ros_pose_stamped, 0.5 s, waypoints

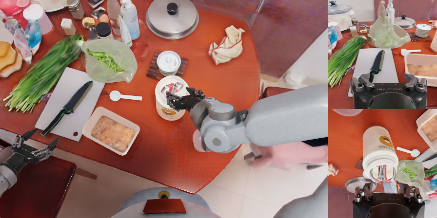R 432 -51 255, 65 30 -70, -26 95 16, 66. L 327 396 154, 76 -32 -56, -40 -92 -1, 84. Camera 96 0 1020, 34 -1 -94, -2 -100 0
right_pose: {position: {x: 0.4323, y: -0.0506, z: 0.2550}, orientation: {x: -0.093, y: 0.917, z: 0.126, w: 0.366}}
right_gripper: {position: 0.0661}
left_pose: {position: {x: 0.3266, y: 0.3960, z: 0.1537}, orientation: {x: 0.865, y: -0.181, z: 0.460, w: 0.090}}
left_gripper: {position: 0.0843}

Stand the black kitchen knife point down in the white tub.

right_pose: {position: {x: 0.4154, y: -0.1036, z: 0.2713}, orientation: {x: 0.081, y: 0.916, z: 0.211, w: 0.332}}
right_gripper: {position: 0.0673}
left_pose: {position: {x: 0.3713, y: 0.4589, z: 0.0722}, orientation: {x: 0.835, y: -0.270, z: 0.455, w: 0.149}}
left_gripper: {position: 0.0597}
